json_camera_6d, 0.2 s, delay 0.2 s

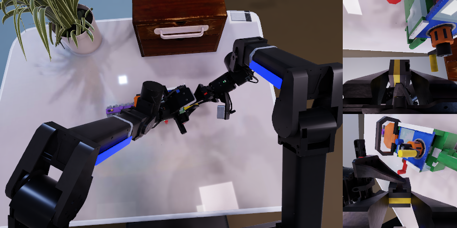R 77 -39 633, -74 47 47, 53 -2 85, 34. L 64 -31 640, 78 -21 59, -41 -89 22, 39. Camera 759, -2 -30 -95
{"right": {"position": [0.077, -0.039, 0.633], "rotation": [-0.409, -0.882, 0.236, 0.528, -0.017, 0.849], "gripper": 0.034}, "left": {"position": [0.064, -0.031, 0.640], "rotation": [-0.479, 0.414, 0.774, -0.405, -0.887, 0.224], "gripper": 0.039}}

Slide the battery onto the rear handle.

{"right": {"position": [0.092, -0.050, 0.632], "rotation": [-0.671, -0.742, 0.010, 0.484, -0.427, 0.764], "gripper": 0.022}, "left": {"position": [0.031, -0.029, 0.623], "rotation": [-0.484, 0.429, 0.763, -0.425, -0.877, 0.224], "gripper": 0.051}}
